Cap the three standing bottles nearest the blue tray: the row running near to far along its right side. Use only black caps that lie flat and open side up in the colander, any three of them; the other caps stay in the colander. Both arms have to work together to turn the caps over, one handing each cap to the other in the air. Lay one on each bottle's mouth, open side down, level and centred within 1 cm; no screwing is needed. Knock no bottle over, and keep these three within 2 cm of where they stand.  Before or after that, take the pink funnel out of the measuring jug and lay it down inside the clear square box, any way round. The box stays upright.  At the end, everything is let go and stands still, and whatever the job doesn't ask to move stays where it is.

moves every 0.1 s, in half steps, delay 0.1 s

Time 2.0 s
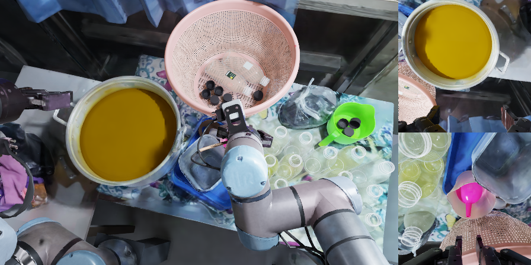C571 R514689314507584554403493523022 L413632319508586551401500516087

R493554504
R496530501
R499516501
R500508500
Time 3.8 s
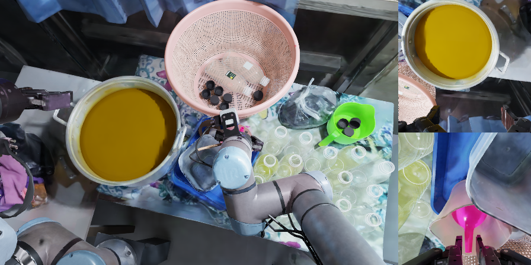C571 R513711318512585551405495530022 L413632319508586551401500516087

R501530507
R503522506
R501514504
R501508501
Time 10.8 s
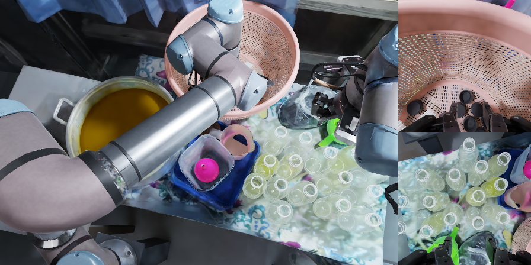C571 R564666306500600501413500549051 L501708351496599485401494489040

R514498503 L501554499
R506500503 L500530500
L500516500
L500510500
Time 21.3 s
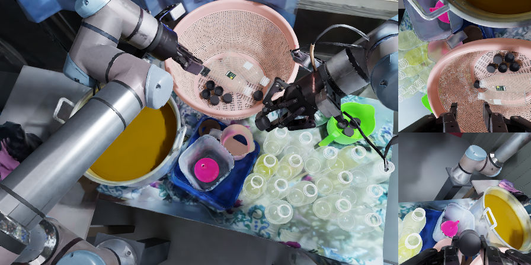C571 R523661306434572480431452554032 L489670351556582494456536582039

R509544403535504390490 L481622553510554594500
R508548393535504390490 L482632549510552594500
R506568394530502408490 L485652543510548588500
R503586397525502426490 L487670536509544581500
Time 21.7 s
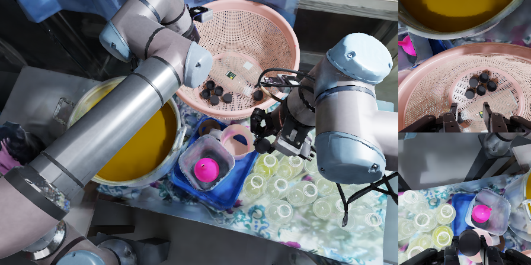C571 R523666296469594489416478550032 L487683357523597490463519591039

R504588421518502451490 L492670527509534560500
R501586442511502471490 L495664518505524541500
R500564465506502486490 L497638511502514523500
R501542480503500494490 L497614506501508513500
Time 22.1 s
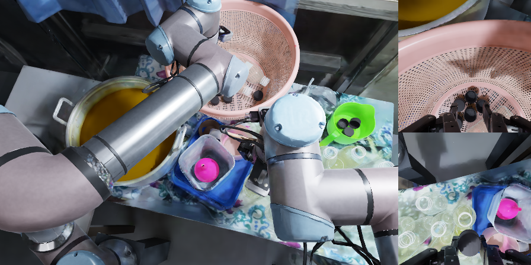C571 R524677284498600499413499549032 L486705362490599493476505597039

R499524490 L499578501500504506500
R500512494 L499548499
R500506497 L499528499
L499514499
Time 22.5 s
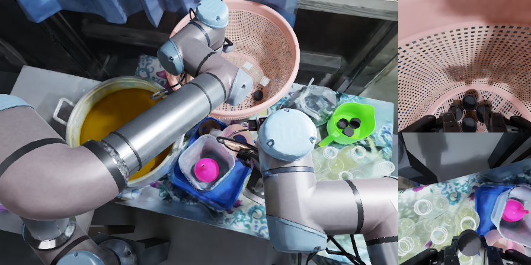C571 R524681282500600500413500549032 L485715362486599493478504597039

L499508499
L499506499
L499504499
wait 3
R497508497 L497518500
R495516491 L494534500
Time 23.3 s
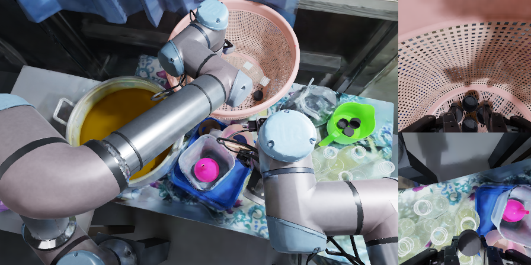C571 R524681282500600500413500549032 L485717362486599493478504598039

R491526487 L492546500
R489534485 L490552501
R491536487 L489554499
R493538490 L489552499
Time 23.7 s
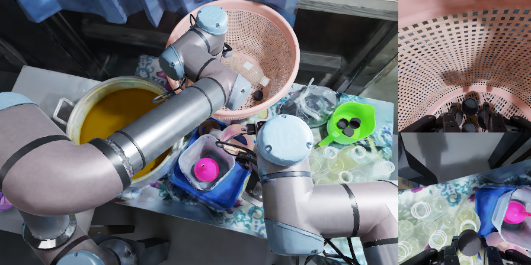C571 R523683281500600500413500549032 L485721362486599493478504598039

R496532493 L490548498
R497528494 L493546498
R497520497 L496540498
R499514499 L497536500
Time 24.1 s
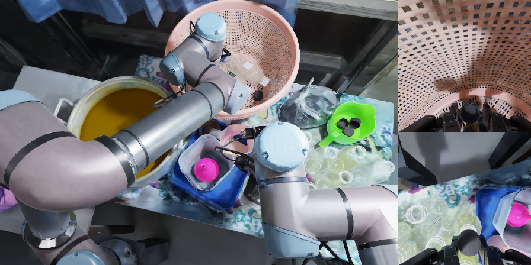C571 R522688280500600500413499549032 L484727362486599493478504598039

R499508499 L500530500
R500504500 L501526501
L501518501
L501512501
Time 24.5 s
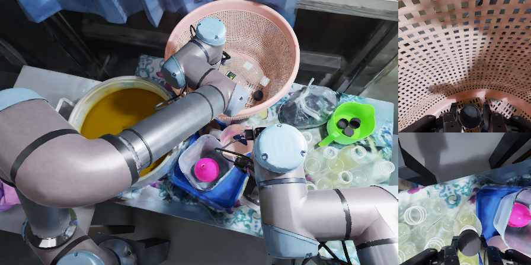C571 R522689279500600500413499549032 L483731362486599493478504598039

L501506501
hold
hold
hold
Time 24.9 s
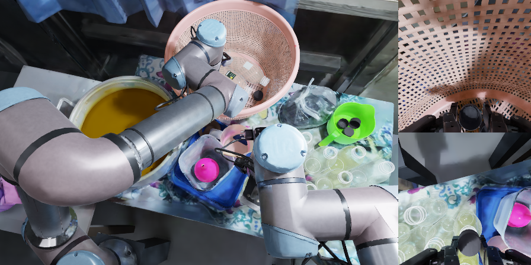C571 R522689279500600500413499549032 L484732362486599493478504598039

hold
hold
R500500500500500500520 L500498500503500500460
R500500500500500500520 L500498500503500500460
R500500500500500500520 L500498500503500500460
